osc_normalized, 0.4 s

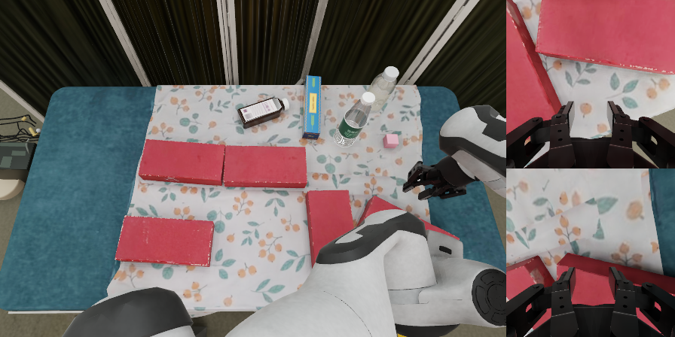R 482 -428 110, -11 29 -95, -34 -91 -23, 40. L 281 -346 107, 16 -5 -99, -33 -94 0, 40. Camera 222 -9 852, 38 0 -93, 4 -100 1

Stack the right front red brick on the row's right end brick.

[-0.049, -0.126, -0.033, 0.031, 0.004, -0.087, 0.06, 0.056, -0.095, -0.030, -0.034, -0.019, -0.093, 0.07]
